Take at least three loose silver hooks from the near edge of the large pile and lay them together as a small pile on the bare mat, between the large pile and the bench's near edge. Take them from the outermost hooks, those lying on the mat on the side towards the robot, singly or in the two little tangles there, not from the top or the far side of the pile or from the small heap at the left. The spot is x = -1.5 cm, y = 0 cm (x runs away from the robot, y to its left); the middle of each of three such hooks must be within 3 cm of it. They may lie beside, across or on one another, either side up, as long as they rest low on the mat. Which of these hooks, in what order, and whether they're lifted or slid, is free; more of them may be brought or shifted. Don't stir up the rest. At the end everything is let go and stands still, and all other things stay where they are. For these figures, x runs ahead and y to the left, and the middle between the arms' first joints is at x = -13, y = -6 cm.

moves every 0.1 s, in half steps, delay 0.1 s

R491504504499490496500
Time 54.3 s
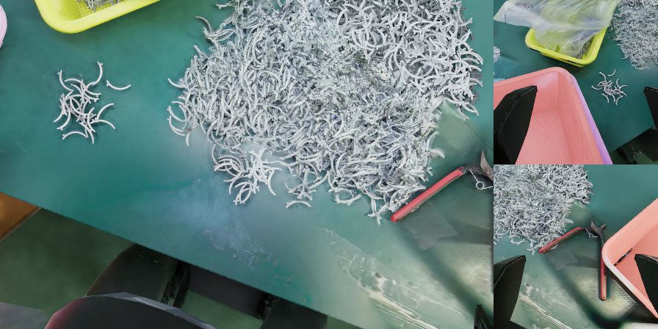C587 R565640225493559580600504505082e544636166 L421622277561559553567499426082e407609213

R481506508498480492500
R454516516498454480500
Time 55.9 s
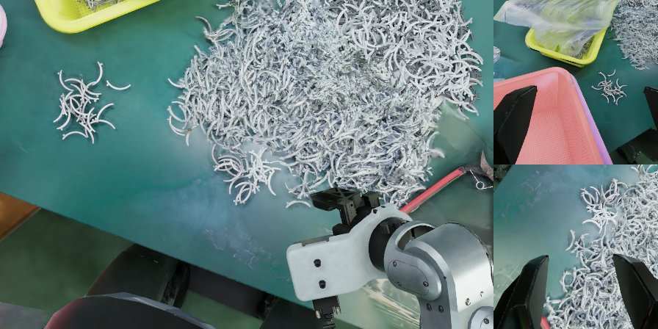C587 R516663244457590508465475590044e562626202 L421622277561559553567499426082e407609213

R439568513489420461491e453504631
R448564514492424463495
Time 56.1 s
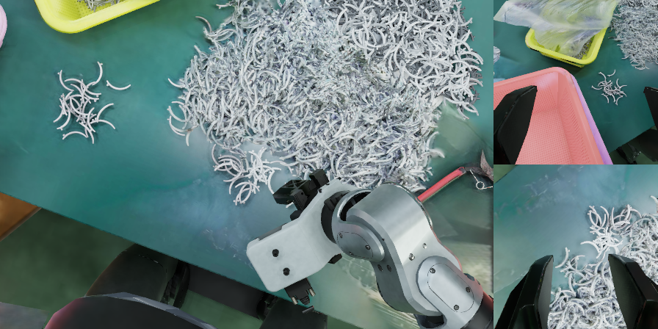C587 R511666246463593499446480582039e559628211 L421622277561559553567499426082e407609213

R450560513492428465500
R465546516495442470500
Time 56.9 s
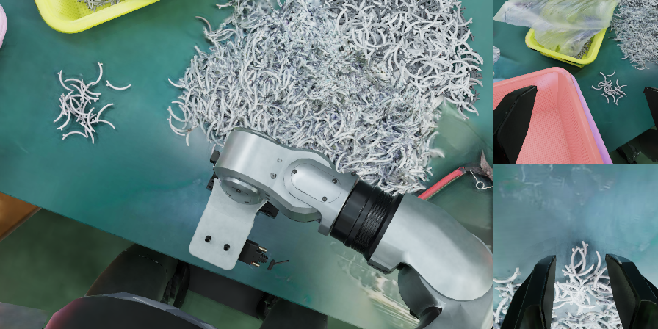C587 R500680249494598481409502542036e542626234 L421622277561559553567499426082e407609213

R494490510
R494490510
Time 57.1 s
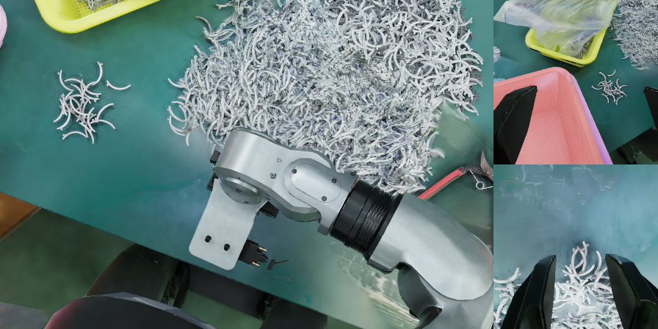C587 R500680249494598481409502542036e542626234 L421622277561559553567499426082e407609213

R494490510
R495492507
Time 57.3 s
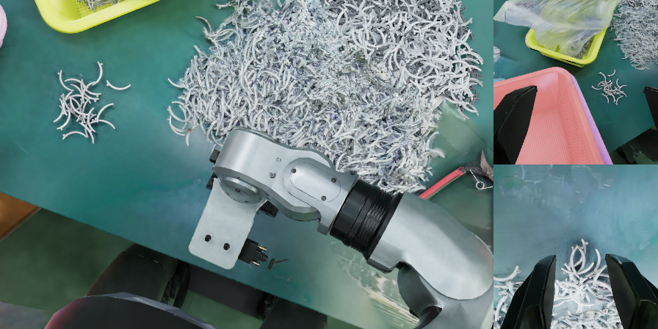C587 R499680250494598482409502542036e542625234 L421622277561559553567499426082e407609213

R495494505
R497496503
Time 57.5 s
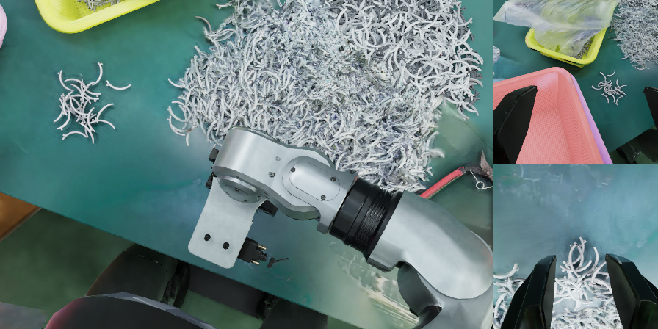C587 R499679250494598482409502542036e542625234 L421622277561559553567499426082e407609213

hold
hold
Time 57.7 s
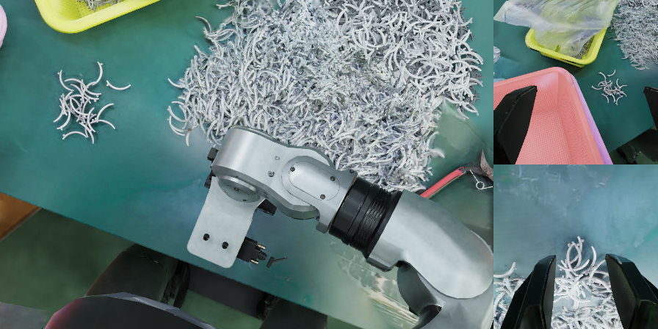C587 R499679250493598483409501541036e542625234 L421622277561559553567499426082e407609213

hold
R500508502
R502518502
R505526503
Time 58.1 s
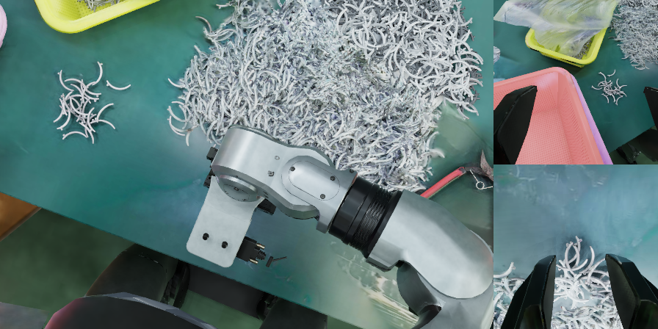C587 R499679251493598483409500542036e542625234 L421622277561559553567499426082e407609213

R506530499e495492507
R505526497e496488509
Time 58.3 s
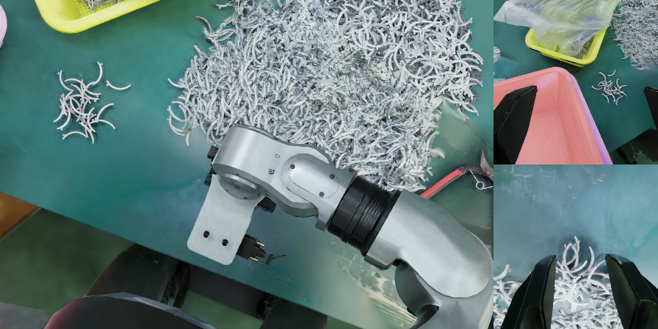C587 R499681251492598483409500542036e541625235 L421622277561559553567499426082e407609213

R507522494
R505518495
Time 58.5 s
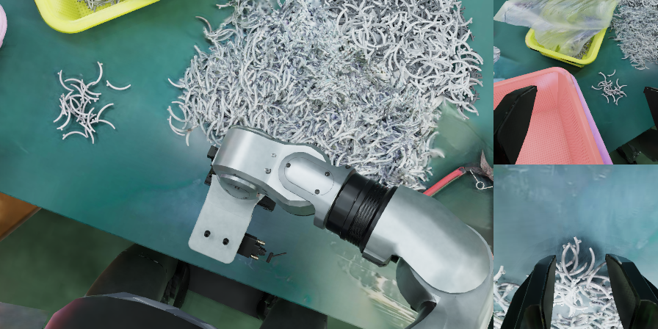C587 R499683251493598484409500541036e541624235 L421622277561559553567499426082e407609213

R503512497
R501508496498500498464
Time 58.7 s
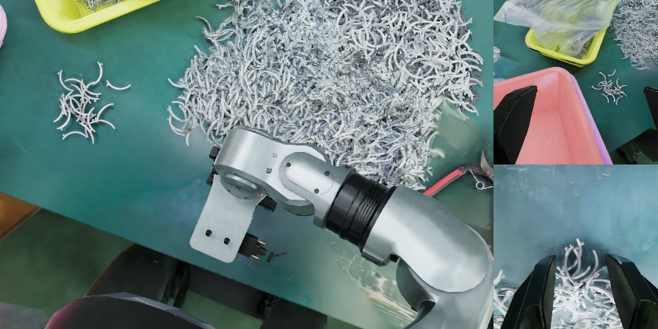C587 R499684251493598483409500542036e541624236 L421622277561559553567499426082e407609213

R503508495498500498464
R503508495498500498479
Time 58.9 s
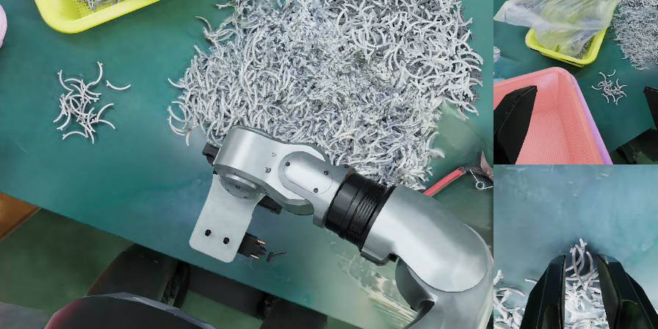C587 R499684251492598484409500541014e541624236 L421622277561559553567499426082e407609213

R507508494498500498495
R507508494498500498495
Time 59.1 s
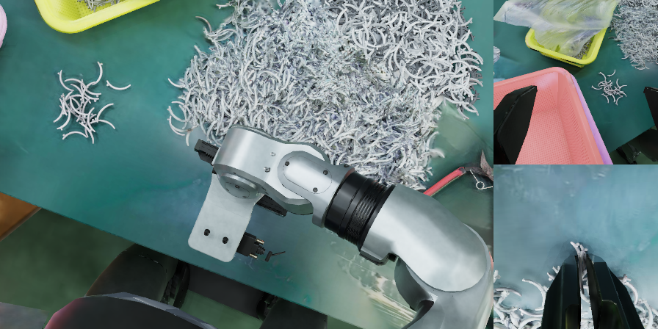C587 R498684251492598484409499541006e540624236 L421622277561559553567499426082e407609213

R507508494497502497495
R507508494
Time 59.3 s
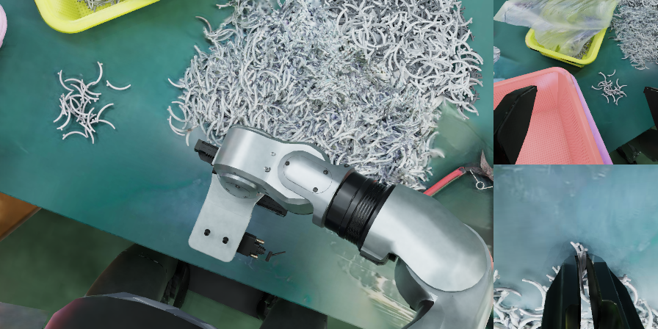C587 R498684251492598484409499541006e540624236 L421622277561559553567499426082e407609213

R507508494
R505506493
R505506493
R505508495
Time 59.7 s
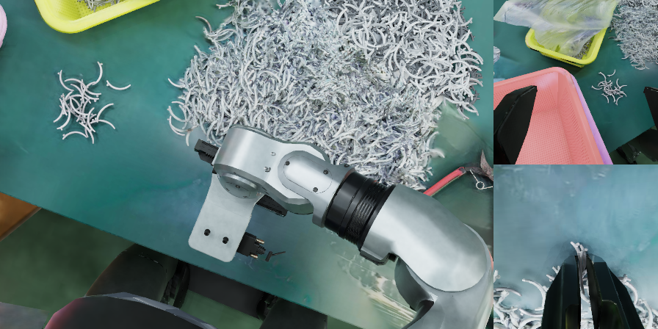C587 R498684251492598484409499541006e540624236 L421622277561559553567499426082e407609213

R505508495
R505508495
